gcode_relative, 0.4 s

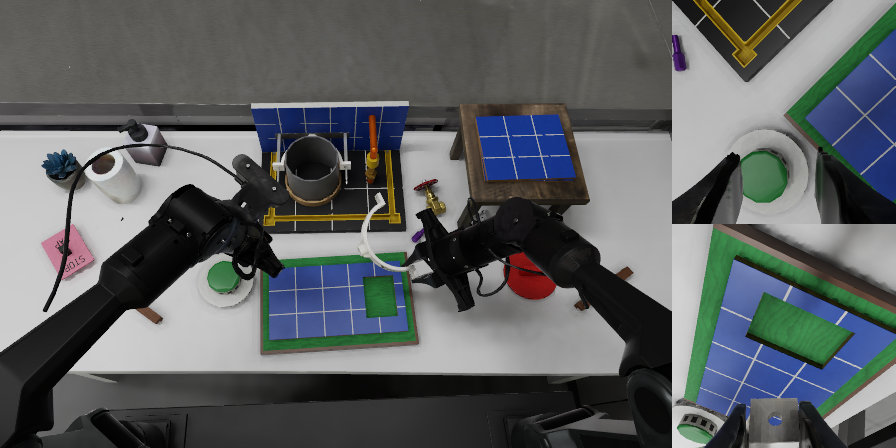R 249 -127 126, 4 50 -87, -90 -36 -25, 22. L 284 128 206, 35 -6 -94, -66 -72 -20, 35. Camera 3 5 849, 42 -1 -91, -2 -100 0

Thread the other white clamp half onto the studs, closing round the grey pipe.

T1 G91 G1 X9.8 Y33.0 Z-11.5 A0.9 B-0.6 C5.4 S0.0
T2 G91 G1 X-11.3 Y-31.8 Z-14.6 A2.4 B-0.1 C-5.6 S36.0
